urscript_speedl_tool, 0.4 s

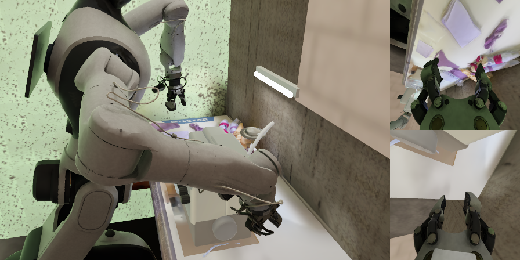R 188 586 672, 24 90 36, 77 -40 49, 43. L -85 536 1471, 9 99 -6, 60 0 80, 81. Camera 713, 0 41 91, 100 0 0

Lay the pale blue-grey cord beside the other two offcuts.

speedl(in_tool([0.034, -0.079, 0.061, 0.39, 0.10, -1.21]), a=5) # right
rq_move(202) # right
speedl(in_tool([-0.002, -0.006, 0.003, 0.01, 0.00, 0.00]), a=5) # left
rq_move(82) # left
